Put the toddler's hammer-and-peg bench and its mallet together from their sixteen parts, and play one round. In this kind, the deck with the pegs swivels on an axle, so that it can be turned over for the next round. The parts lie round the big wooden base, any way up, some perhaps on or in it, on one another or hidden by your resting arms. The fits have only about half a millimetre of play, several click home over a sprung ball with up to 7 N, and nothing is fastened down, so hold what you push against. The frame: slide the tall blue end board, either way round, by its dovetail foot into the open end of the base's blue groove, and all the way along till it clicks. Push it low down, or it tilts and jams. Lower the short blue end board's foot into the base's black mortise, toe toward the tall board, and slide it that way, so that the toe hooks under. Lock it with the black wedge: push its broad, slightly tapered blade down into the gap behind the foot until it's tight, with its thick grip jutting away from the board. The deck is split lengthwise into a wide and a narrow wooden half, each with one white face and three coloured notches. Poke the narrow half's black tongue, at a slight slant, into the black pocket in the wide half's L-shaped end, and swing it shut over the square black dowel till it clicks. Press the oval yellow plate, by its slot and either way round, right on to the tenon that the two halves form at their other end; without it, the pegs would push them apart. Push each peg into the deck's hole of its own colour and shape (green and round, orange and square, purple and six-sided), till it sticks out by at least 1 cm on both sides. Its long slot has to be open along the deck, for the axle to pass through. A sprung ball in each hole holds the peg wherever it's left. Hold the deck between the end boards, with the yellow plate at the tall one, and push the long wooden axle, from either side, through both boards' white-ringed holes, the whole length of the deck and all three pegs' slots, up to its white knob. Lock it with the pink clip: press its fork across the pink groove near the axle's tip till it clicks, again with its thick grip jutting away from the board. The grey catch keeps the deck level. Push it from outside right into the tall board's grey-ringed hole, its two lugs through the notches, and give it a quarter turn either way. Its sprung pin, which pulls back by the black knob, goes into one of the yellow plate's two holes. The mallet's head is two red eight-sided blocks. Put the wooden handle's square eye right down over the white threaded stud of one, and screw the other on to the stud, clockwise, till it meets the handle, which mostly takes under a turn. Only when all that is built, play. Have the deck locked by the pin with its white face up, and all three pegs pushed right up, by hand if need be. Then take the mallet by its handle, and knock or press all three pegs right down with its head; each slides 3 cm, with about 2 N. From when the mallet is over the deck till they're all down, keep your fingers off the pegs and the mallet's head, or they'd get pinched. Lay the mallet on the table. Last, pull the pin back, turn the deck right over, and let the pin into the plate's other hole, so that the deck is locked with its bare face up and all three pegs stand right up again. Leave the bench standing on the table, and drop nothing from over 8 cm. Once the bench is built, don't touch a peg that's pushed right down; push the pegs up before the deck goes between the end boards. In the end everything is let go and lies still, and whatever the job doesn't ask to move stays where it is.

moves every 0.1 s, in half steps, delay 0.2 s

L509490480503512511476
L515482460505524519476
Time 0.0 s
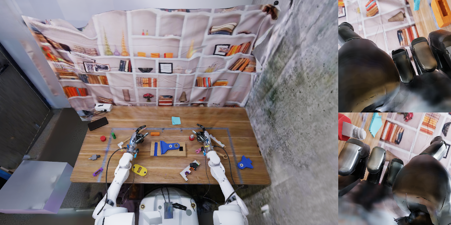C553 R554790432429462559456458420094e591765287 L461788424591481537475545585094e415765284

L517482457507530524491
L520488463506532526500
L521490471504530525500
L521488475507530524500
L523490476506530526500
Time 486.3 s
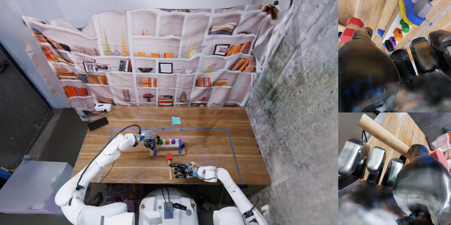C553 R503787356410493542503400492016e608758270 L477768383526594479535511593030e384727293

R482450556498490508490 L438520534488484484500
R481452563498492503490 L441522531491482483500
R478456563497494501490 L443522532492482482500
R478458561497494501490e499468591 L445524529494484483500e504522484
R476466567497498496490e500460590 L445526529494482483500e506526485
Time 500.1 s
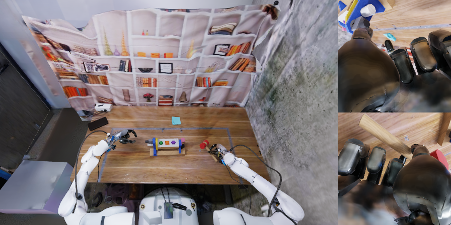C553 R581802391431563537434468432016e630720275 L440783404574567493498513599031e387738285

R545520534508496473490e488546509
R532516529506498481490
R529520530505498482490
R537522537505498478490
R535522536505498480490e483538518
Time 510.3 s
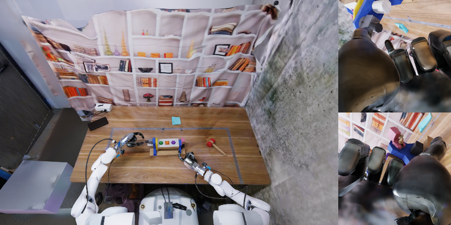C553 R536808392487535593596527503091e614750281 L454788404588548499498506600031e396750285

R494506510503496495500
R497504505
hold
hold
hold
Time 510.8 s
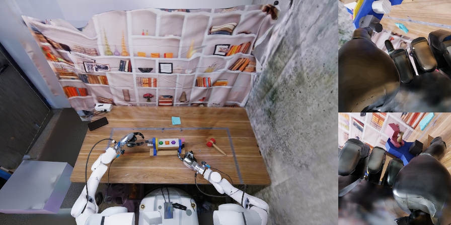C553 R535809394486534593597524506091e612751284 L454788404588548499498506600031e396750285

R499502506 L512506500
R498502512499500497500 L522512498
R498502515 L527512497
R500500516 L524510495
R500500516 L520508497
R501500514 L520508497
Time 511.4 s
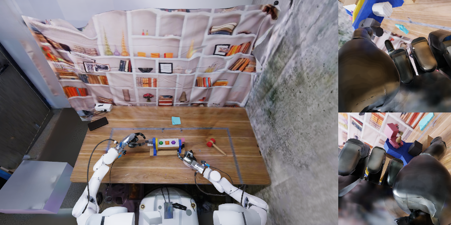C553 R535810397486534593597523506091e612751285 L457790404588548500497506600031e397751285

R500500509 L513504498
R500500509 L513502498
R499502513 L514504499
R501502514 L517506498
R501500510 L513504498500502500481
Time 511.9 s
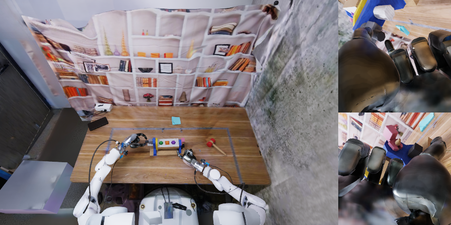C553 R535810399486534593597523506091e611752286 L460791404588548500497506600031e398752285

R503500504 L507500499500502500481
L503498499502502501493
hold
hold
hold
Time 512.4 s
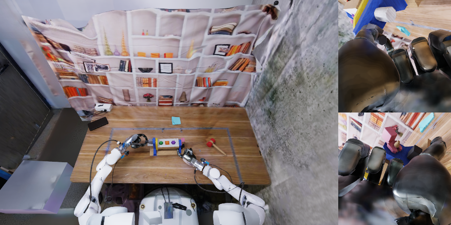C553 R535810400486534593597523506091e610752287 L461792404588548499498505600014e399753285

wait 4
L496500500
L489500499
L484500500
L481500501
L480500503
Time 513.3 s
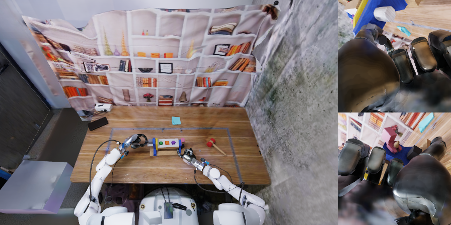C553 R535810400487534593597523506091e610752287 L460792403588548499499505600014e399753286

L480500503
L487500502
L492500502
L495500502
L495500502
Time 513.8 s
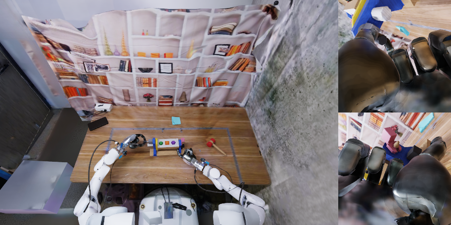C553 R535810400487534593597523506091e610752287 L458792403588548499499505600014e398752286

L495500502
L495500502
L496500503
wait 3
R500496500
R498492499501500503500
R498488499496502503500
R499486497493500501500
R500484496485500498500
R501484494478500499500
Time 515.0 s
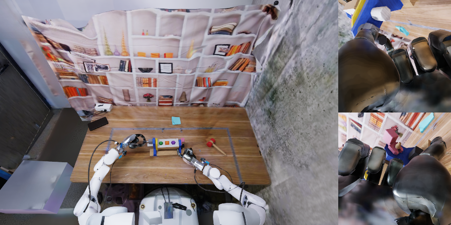C553 R535808400487536592597524505091e612750286 L457792403588548499499505600014e398752286

R497482496485500498500
R497480498487498499500
R497484498479500500500
R498480499482500499500
R497476501482498499500
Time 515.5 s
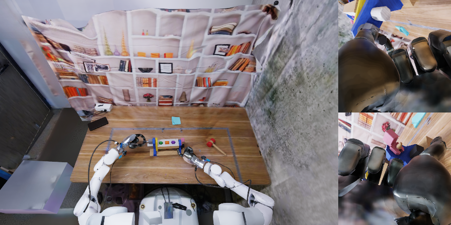C553 R535806399487553584597524500091e619742287 L457792403588548499499505600014e398752286

R498478503479498497500
R499476506481498496500
R498474508482500499500
R498476508478500499500
R500476509479500497500
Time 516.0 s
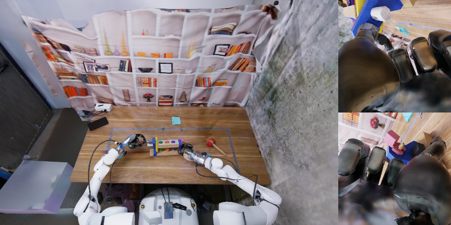C553 R535803399488568572597522495091e623734289 L457792403588548499499505600014e398752286

R499472513480500498500
R498476515479500500500e496492519
R500476516480500498500e493496521
R499476518482500499500
R500478521485500498500
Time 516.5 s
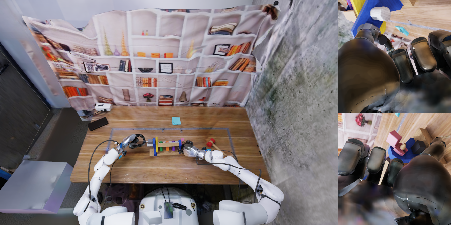C553 R535800399488582556598520491091e623729294 L457792403588548499498505600014e398752286

R501480523485500498500
R501482523487500499500
R501482523488502500500
R500484521489502499500
R499488522489500499500
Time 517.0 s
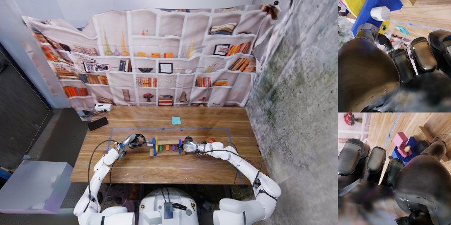C553 R535797402489590543598518489091e621729300 L457792403588548499498505600014e398752286

R501490523489500499500
R500492521491502500500
R498494520491502500500
R498496520488500500500
R499498518491500500500
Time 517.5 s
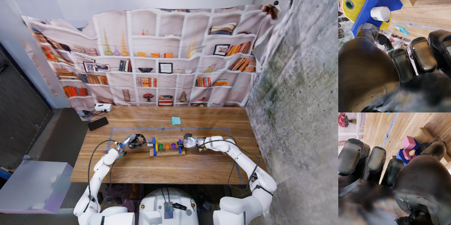C553 R534795406489593534598516487091e617728307 L457792403588548499498505600014e398752286

R501498519491502500500
R499502518489500499500
R498502515492500498500
R499502513492500498500
R499504513491502500500
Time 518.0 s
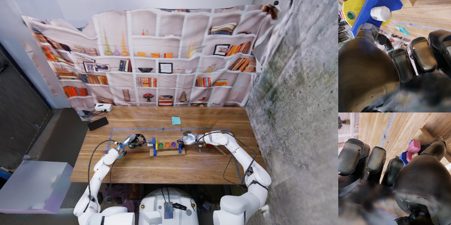C553 R534795409490596526598514486091e613728314 L457792403588548499498505600014e398752286

R499504513491502500500
R498504512491500500500
R499504511491500500500
R499506511494500499500
R501504507
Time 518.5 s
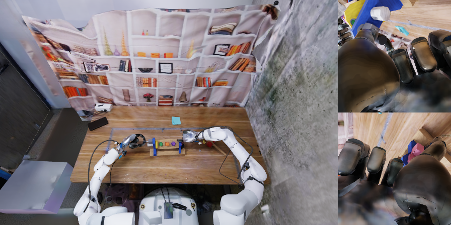C553 R534796412490598518598513484091e609727319 L457792403588548499498505600014e398752286

R500502504
hold
hold
hold
hold
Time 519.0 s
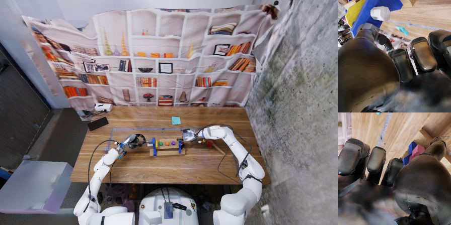C553 R534796413491598517598512484091e607726321 L457792403588548499498505600014e398752286

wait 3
R499504502497500501500
R500506504495500502500
R499504506493500501500
R501504507
R500502504
hold
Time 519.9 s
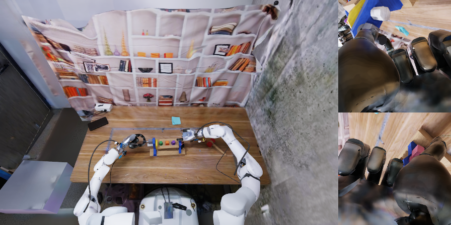C553 R534797413490599513598512484091e605726323 L457792403588548499498505600014e398752286

L503500499
L504500500
L504500500
hold
hold
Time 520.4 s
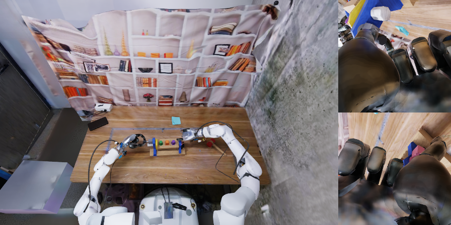C553 R534797414490599513598512484091e605726324 L457792403588548499498505600014e398752286

hold
L501500498498500499518
L501500498500500500518
L501502498499500502509
L499504497
hold
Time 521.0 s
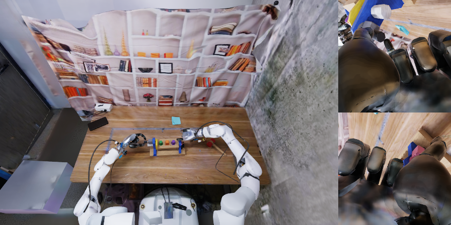C553 R534797414490599513598512484091e605726324 L458792404588548499498505600028e398752286

hold
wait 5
R501500503498500499500
R500502504496500500500
R500504504494500499500
R500506504
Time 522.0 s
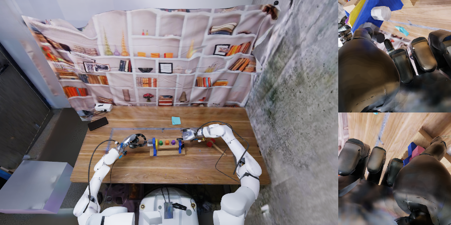C553 R534797414490599512598512484091e604725325 L457792404587548499498506600028e398752286

R500506504496500500500
R501506503494500499500
R502504501
hold
hold
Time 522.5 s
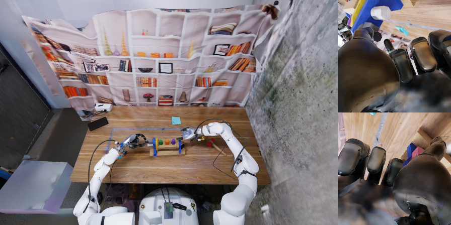C553 R534798415491599508598510483091e601724327 L457792404587548499498506600028e398752286

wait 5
R500484500 L488488500
R501470498 L475476500
R502458501 L467470502
R505458503 L468472500
R505456478501500514500 L456470493
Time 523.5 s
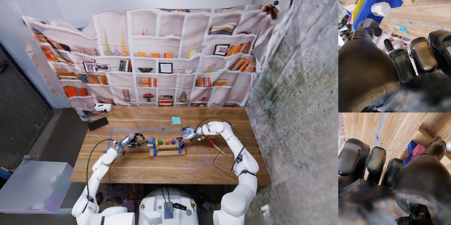C553 R534794414491599507598510483091e603723326 L454788404588548499498506600028e396750285

R507452456499500527500 L443468487
R514470455499502522500 L451476489
R510474453497502521500 L450480488
R505470450498500524500e542498453 L450480488
R509474455499500522500 L448480491
